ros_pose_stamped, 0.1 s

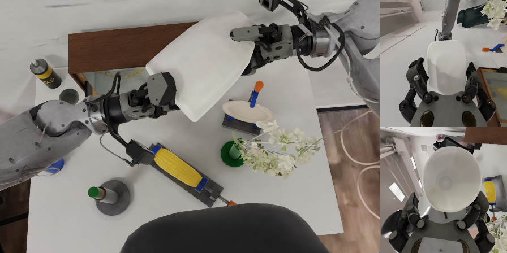R 493 -93 428, 0 99 -17, 6 -17 -98, 120. L 421 8 400, 7 -98 19, 4 -19 -98, 96. Camera 188 12 975, 28 -3 -96, -9 -100 0
right_pose: {position: {x: 0.4929, y: -0.0934, z: 0.4284}, orientation: {x: -0.763, y: -0.021, z: -0.019, w: 0.646}}
right_gripper: {position: 0.1197}
left_pose: {position: {x: 0.4212, y: 0.0082, z: 0.4001}, orientation: {x: -0.015, y: 0.636, z: -0.771, w: 0.038}}
left_gripper: {position: 0.0964}

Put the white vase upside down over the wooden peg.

right_pose: {position: {x: 0.4924, y: -0.0964, z: 0.4249}, orientation: {x: -0.765, y: -0.019, z: -0.017, w: 0.644}}
right_gripper: {position: 0.1206}
left_pose: {position: {x: 0.4220, y: 0.0090, z: 0.4014}, orientation: {x: -0.015, y: 0.634, z: -0.772, w: 0.040}}
left_gripper: {position: 0.0555}
